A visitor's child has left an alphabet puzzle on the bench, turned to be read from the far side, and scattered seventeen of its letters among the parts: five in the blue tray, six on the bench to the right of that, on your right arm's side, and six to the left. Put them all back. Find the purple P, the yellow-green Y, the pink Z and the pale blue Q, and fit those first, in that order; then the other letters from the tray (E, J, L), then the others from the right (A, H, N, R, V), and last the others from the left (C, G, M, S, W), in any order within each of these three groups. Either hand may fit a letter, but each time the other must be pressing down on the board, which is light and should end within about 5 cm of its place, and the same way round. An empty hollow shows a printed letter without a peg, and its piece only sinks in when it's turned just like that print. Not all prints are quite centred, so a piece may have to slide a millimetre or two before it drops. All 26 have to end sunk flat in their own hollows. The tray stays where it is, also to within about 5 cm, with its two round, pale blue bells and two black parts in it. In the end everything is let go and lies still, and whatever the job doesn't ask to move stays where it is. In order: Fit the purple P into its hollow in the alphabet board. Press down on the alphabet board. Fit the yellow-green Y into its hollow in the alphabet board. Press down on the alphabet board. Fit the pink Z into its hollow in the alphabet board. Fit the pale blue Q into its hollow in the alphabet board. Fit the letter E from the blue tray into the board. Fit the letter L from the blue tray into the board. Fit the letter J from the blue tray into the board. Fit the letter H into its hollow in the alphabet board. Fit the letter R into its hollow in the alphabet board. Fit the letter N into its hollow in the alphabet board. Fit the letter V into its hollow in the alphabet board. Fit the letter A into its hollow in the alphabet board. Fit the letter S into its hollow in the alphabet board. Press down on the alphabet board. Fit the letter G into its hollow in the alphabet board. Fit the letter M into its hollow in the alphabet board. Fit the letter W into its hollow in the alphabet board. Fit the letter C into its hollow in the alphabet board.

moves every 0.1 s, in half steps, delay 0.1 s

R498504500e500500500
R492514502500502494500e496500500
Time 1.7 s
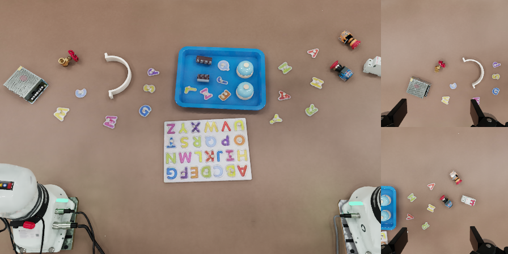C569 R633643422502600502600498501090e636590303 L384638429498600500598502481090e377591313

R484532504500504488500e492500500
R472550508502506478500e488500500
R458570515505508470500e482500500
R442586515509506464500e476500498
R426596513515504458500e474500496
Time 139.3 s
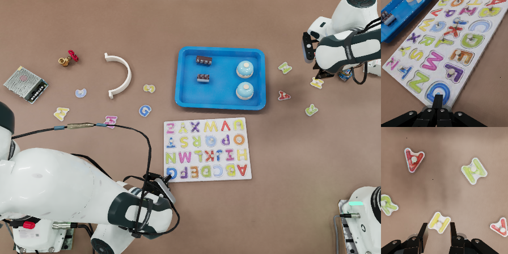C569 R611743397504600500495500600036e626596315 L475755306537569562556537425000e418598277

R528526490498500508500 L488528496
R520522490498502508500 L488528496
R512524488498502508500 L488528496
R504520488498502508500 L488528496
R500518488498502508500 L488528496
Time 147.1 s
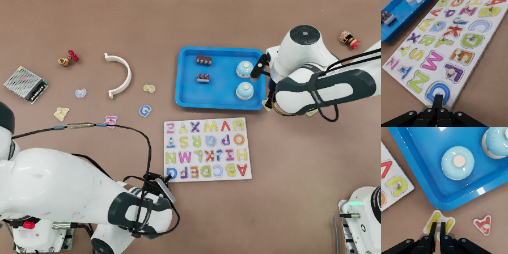C569 R561741364498600498554503584009e618593302 L475755306537569562556537425000e418598277

R457486421506526496492 L488528496
R461486419506526496492 L488528496
R463486419506526496492 L488528496
R465486419506526496492 L488528496
R465488419506528496492 L488528496
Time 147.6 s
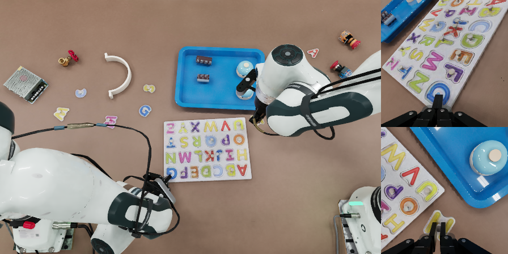C569 R550740349499600497566503575009e616592298 L475755306537569562556537425000e418598277

R469488417508528496492 L488528496
R471490414508528498492 L488528496
R475498414508526498492 L488528496
R479504416508526498492 L488528496
R491502442508520498492 L488528496
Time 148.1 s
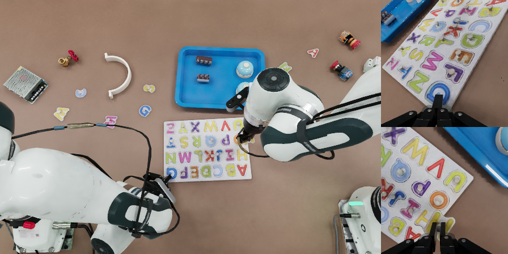C569 R541741332499600497577502563009e615592295 L475755306537569562556537425000e418598277

R497520460508516498492 L488528496
R502532474508514498492 L488528496
R504542480506514498492 L488528496
R502548484506512498492 L488528496
R500548488504508498492 L488528496
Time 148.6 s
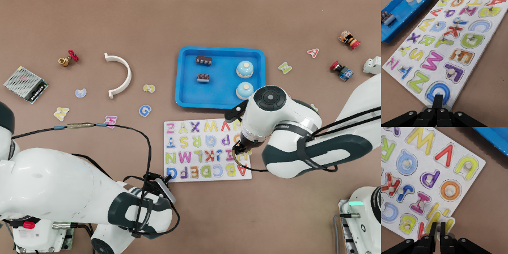C569 R540745326499600498582502557009e612593295 L475755306537569562556537425000e418598277

R500542494504506498492 L488528496
R500536496504506498492 L488528496
R500526498506506498492 L488528496
R500522500506504498492 L488528496
R498522502506504498492 L488528496
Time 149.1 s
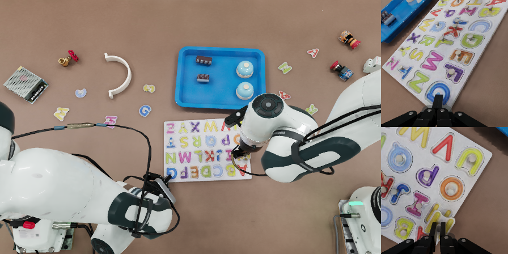C569 R541752325499600498584502555009e607595298 L475755306537569562556537425000e418598277

R498522502506502498492 L488528496
R498520504506502498492 L488528496
R498516504 L488528496
R498512504 L488528496
R498508504 L488528496
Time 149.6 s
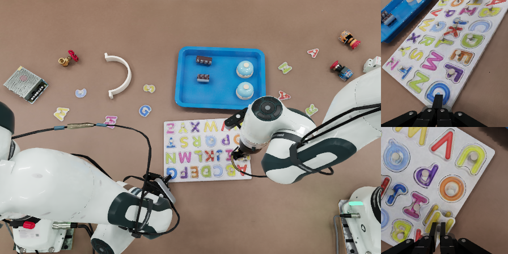C569 R541754325500600498584501555009e606596299 L475755306537569562556537425000e418598277

R496504504 L488528496
R496504504 L488528496
R496504504 L488528496
R496504502 L488528496
R498504500 L488528496
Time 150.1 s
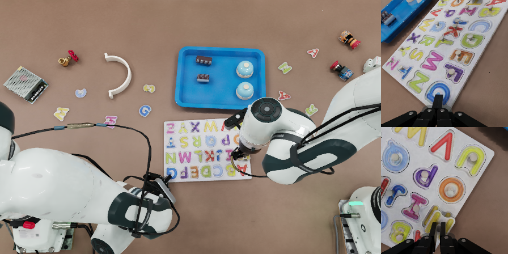C569 R541754325500600500584500555009e605596299 L475755306537569562556537425000e418598277

L488528496
L488528496
L488528496
L488528496
L488528496
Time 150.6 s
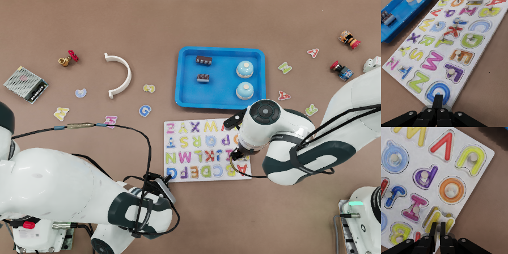C569 R540755325500600501584499554009e604596299 L475755306537569562556537425000e418598277

L488528496
R500502500500502500492 L488528496
R498506500 L488528496
R496508500 L488528496
R496510500 L488528496
R496512500 L488528496
R496510500 L488528496
R496508502 L488528496
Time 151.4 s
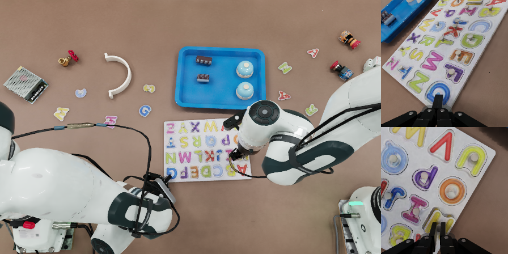C569 R540756325500600501585499553009e604597299 L475755306537569562556536425000e418598277

R494506502 L488528496
R494506502 L488528496
R494506500 L488528496
R496506500 L488528496
R496506500 L488528496
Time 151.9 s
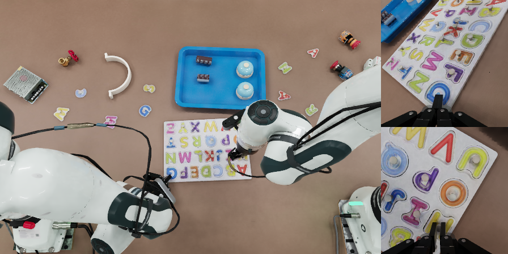C569 R539757326500600501585500553009e603598300 L475755306537569562556537425000e418598277

R496504500 L488528496
R496504502 L488528496
R496504500 L488528496
R498506500 L488528496
R498506500 L488528496
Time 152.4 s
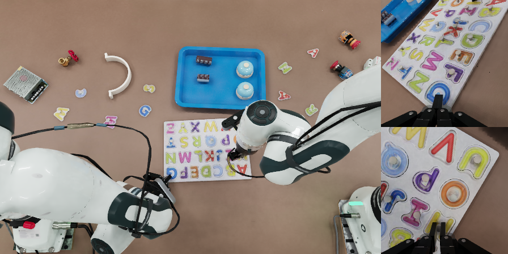C569 R539757326500600501585499553009e602598300 L475755306537569562556537425000e418598277

R498506500 L488528496
R498506500 L488528496
R498506500 L488528496
R498506500 L488528496
R498506500 L488528496
R498504500 L488528496
R498504500 L488528496
R498504500 L488528496
R498504500 L488528496
R498504500 L488528496
R498504500 L488528496
R498504500 L488528496
R498500500 L488528496
R500496500 L488528496
R500496500498500500517 L488528496
R500494500498500500517 L488528496
R500482500498500500517 L488528496
R500470500498500500507 L488528496
R502448498 L488528496
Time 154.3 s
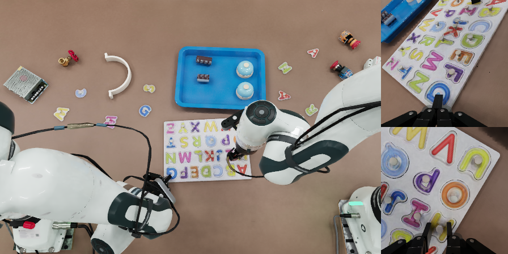C569 R538757326500600501585500553026e603598300 L475755306537569562556537425000e418598277

R506428496 L488528496
R524420508498506498500 L488528496
R540418521498510498500 L488528496
R561430537496518500500 L488528496
R579444549496526500500 L488528496
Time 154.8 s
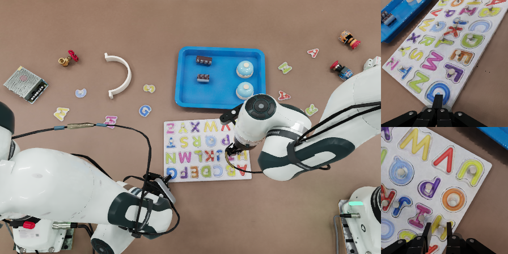C569 R538750330500600502586499550026e607596299 L475755306537569562556537425000e418598277

R591458552496528498511 L488528496
R597466552496528498511 L488528496
R597470546494530500510 L488528496
R595470542494532500500 L488528496
R593470538494532502500 L488528496
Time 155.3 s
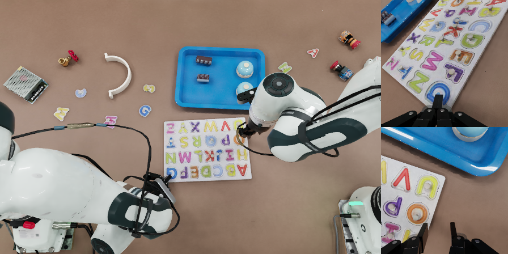C569 R551748344501600502594498533036e613593299 L475755306537569562556537425000e418598277

R593470536494530502500 L488528496
R593472532496530502500 L488528496
R593472530496530502500 L488528496
R594472526496532504500 L488528496
R592472524496534504500 L488528496
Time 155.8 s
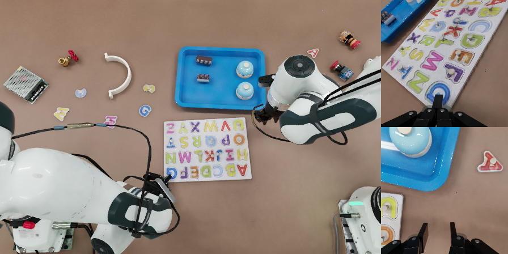C569 R566748355502600502599497516036e617592301 L475755306537569562556537425000e418598277

R592472522496534506500 L488528496
R592472518496534506500 L488528496
R592474514498534506500 L488528496
R592476512498534506500 L488528496
R592480506498534506500 L488528496
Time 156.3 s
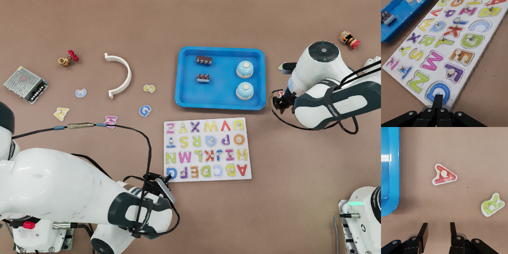C569 R584748365503600501600497494036e622592302 L475755306537569562556536425000e418598277

R592482504498532506500 L488528496
R564482495498524508500 L488528496
R558486491498520508500 L488528496
R550488485498516508500 L488528496
R548490485498514508500 L488528496
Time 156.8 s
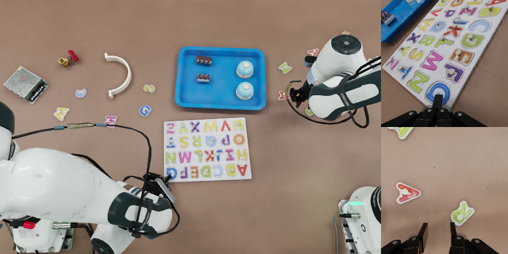C569 R596749368504600501598497482036e625591303 L475755306537569562556537425000e418598277

R536490483498510508500 L488528496
R530494484498508508500 L488528496
R522500482498506508500 L488528496
R522504482498504506500 L488528496
R522506482498502506500 L488528496
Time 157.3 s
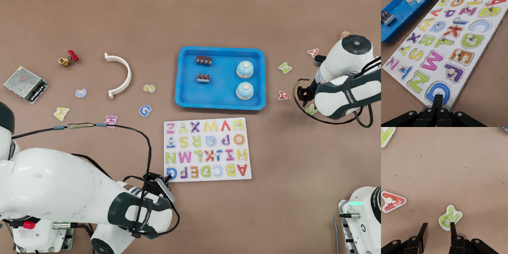C569 R601750369503600501597498475036e626592304 L475755306537569562556536425000e418598277

R518506484496502506500 L488528496
R514508484496500506500 L488528496
R512510486496500506500 L488528496
R510514486 L488528496
R508510486 L488528496
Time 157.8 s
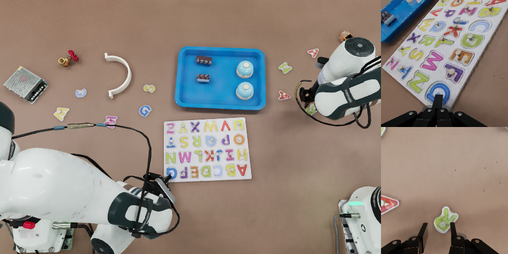C569 R603753368502600501596498474036e625592306 L475755306537569562556536425000e418598277

R506506486 L488528496
R502500486 L488528496
R500496488 L488528496
R498492488 L488528496
R498492488 L488528496
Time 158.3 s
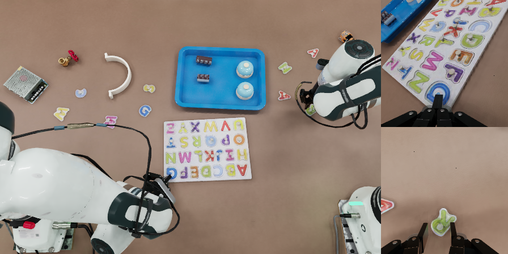C569 R604754368502600501596498474036e624593307 L475755306537569562556536425000e418598277

R500492490 L488528496
R502492490 L488528496
R502492490 L488528496
R500492490 L488528496
R498490490 L488528496
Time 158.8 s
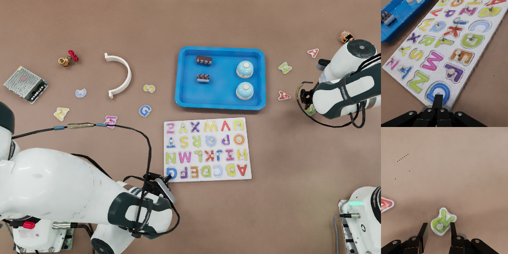C569 R604754368501600500597499474036e624593307 L475755306537569562556536425000e418598277

R498490492 L488528496
R498492494 L488528496
R500496496 L488528496
L488528496
L488528496
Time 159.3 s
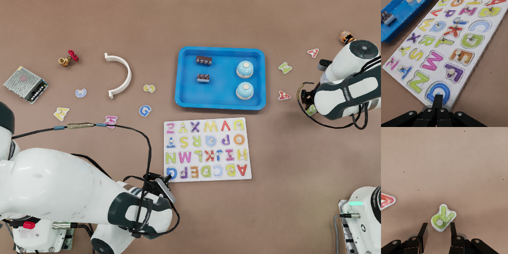C569 R604753367500600500597500474036e625592306 L475755306537569562556536425000e418598277

L488528496
L488528496
L488528496
L488528496
R500502504 L488528496
R500502504 L488528496
R500502504 L488528496
R500514504 L488528496
R500524502 L488528496
R500530502 L488528496
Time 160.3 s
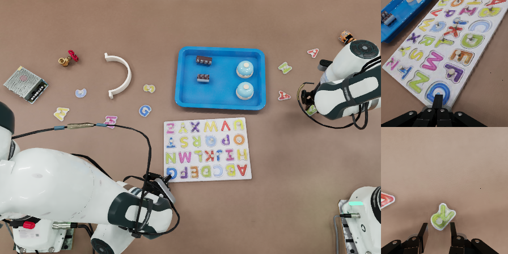C569 R604753366499600499597501474036e625592306 L475755306537569562556536425000e418598277

R498534504 L488528496
R498530508 L488528496
R498524512 L488528496
R500520514 L488528496
R500516514 L488528496
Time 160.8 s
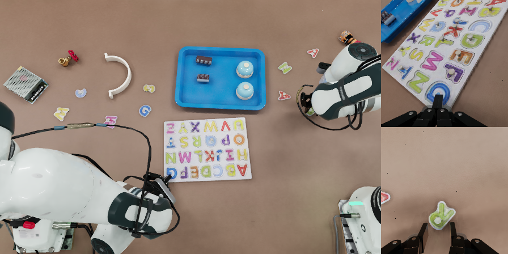C569 R604756365499600498597500474036e623593308 L475755306537569562556536425000e418598277

R500514514 L488528496
R500512512 L488528496
R500510508 L488528496
R498506504 L488528496
L488528496
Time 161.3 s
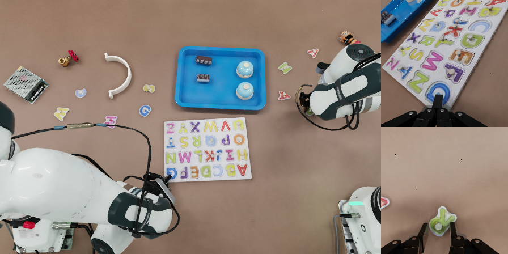C569 R604758367500600500597500474036e622594310 L475755306537569562556536425000e418598277

L488528496
L488528496
L488528496
R500496498502500500464 L488528496
R500496498502500500464 L488528496
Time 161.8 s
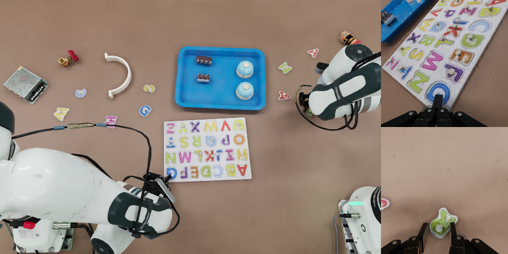C569 R604758367500600500597500475035e621595310 L475755306537569562556536425000e418598277

R500496498500500500465 L488528496
R500496496500500500481 L488528496
R500472494500496500492 L488528496
R498448494500492500492 L488528496
R486424492500486500492 L488528496
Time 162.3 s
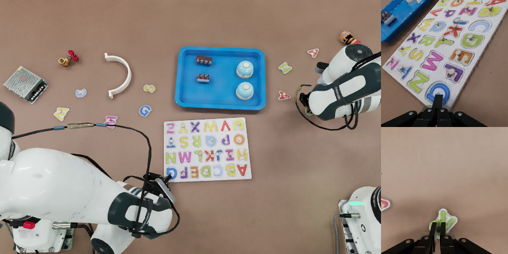C569 R604756368500600501597500477009e624593307 L475755306537569562556536425000e418598277

R472404484498484500492 L488528496
R450404477498482500492 L488528496
R436412471498480500492 L488528496
R425434467500480498492 L488528496
R419452465500480498492 L488528496
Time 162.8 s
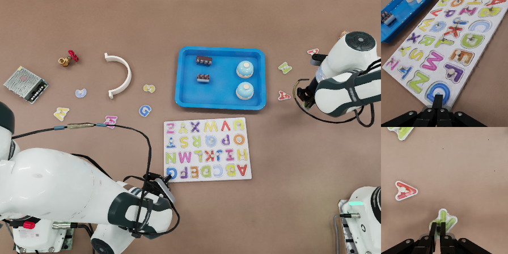C569 R594743366499600501599501489009e629590299 L475755306537569562556536425000e418598277

R415470463500480496492 L488528496
R415480463498478494492 L488528496
R415486463498478494492 L488528496
R415488465498480494492 L488528496
R413494469500480494492 L488528496
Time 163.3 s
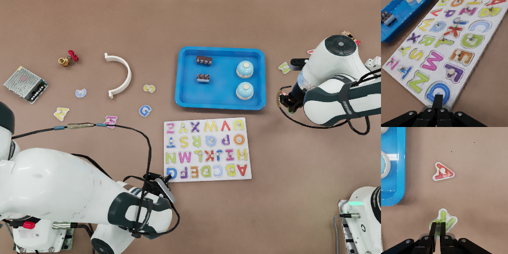C569 R576739359498600501600502507009e628589294 L475755306537569562556536425000e418598277

R414498471498480494492 L488528496
R412502473498480494492 L488528496
R410506478498482494492 L488528496
R408508478498482494492 L488528496
R406510478498482492492 L488528496
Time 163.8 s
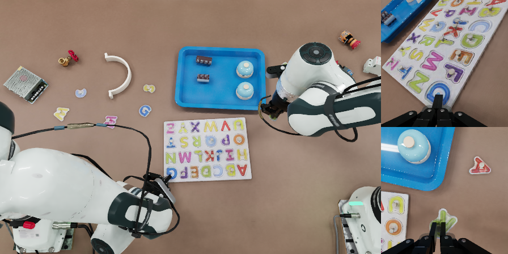C569 R561737354497600501598502520009e623590294 L475755306537569562556536425000e418598277

R404510476498482492492 L488528496
R404510478498482492492 L488528496
R404510478498482494492 L488528496
R406510480498480494492 L488528496
R408510480498480494492 L488528496
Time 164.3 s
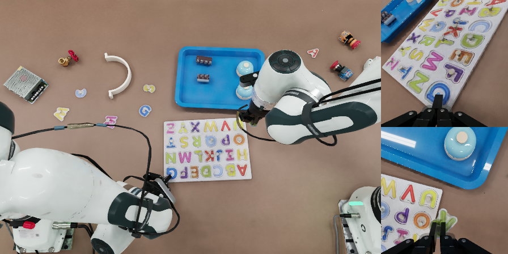C569 R543737348497600501594502534009e616592297 L475755306537569562556536425000e418598277

R408510480498478492492 L488528496
R408510482500478492492 L488528496
R406510482500476492492 L488528496
R406512484500474492492 L488528496
R408512486502474492492 L488528496
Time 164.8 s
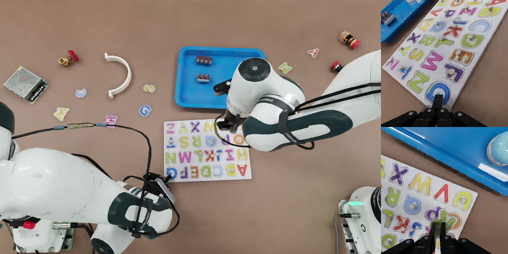C569 R524737341497600499588503547009e606596299 L475755306537569562556536425000e418598277

R408512488502474492492 L488528496
R408514488502474492492 L488528496
R410522488502472492492 L488528496
R410528490502472492492 L488528496
R438528499504480492492 L488528496
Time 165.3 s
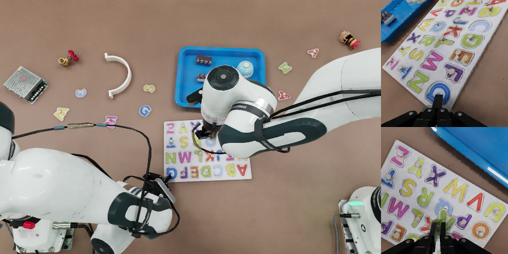C569 R507739336497600499581503559009e598601301 L475755306537569562556536425000e418598277

R454544505504484492492 L488528496
R468554509504486492492 L488528496
R474556508504486494492 L488528496
R480544510504490494492 L488528496
R484540510504490496492 L488528496
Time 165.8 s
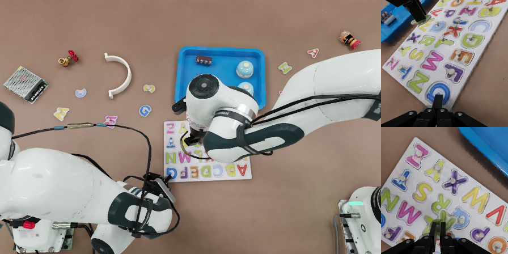C569 R502745335499600498577502564009e591606303 L475755306537569562556536425000e418598277

R488536512506492496492 L488528496
R490536512506492498492 L488528496
R492534512506492498492 L488528496
R494530512506494498492 L488528496
R494530514504494498492 L488528496
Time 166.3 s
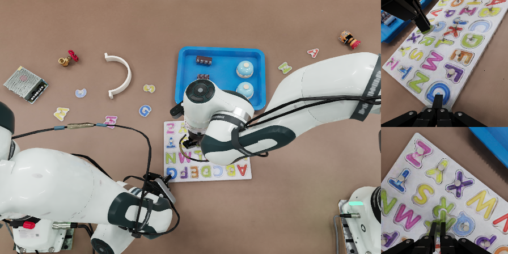C569 R501750335499600498575502566009e588609305 L475755306537569562556536425000e418598277

R494528514504496498492 L488528496
R494528514504496498492 L488528496
R494526514506496498492 L488528496
R494522514506496498492 L488528496
R494516514506496498492 L488528496
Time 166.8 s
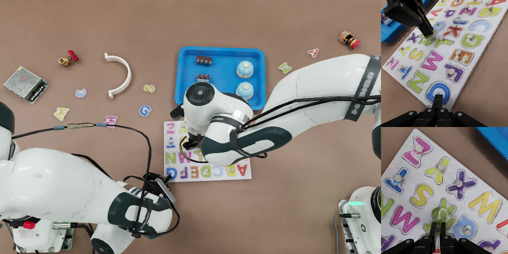C569 R501753334499600498575502566009e587610305 L475755306537569562556536425000e418598277

R494512514506496498492 L488528496
R494510514506496498492 L488528496
R496510514506496498492 L488528496
R496510512 L488528496
R498508510 L488528496
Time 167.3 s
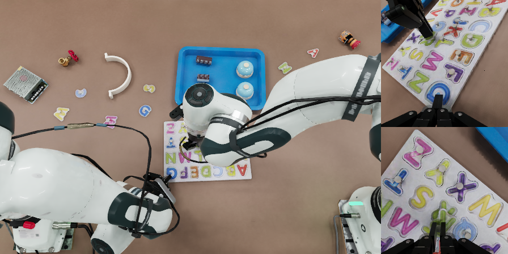C569 R501754336499600499574501568009e586611305 L475755306537569562556536425000e418598277

R498506506 L488528496
L488528496
L488528496
L488528496
L488528496
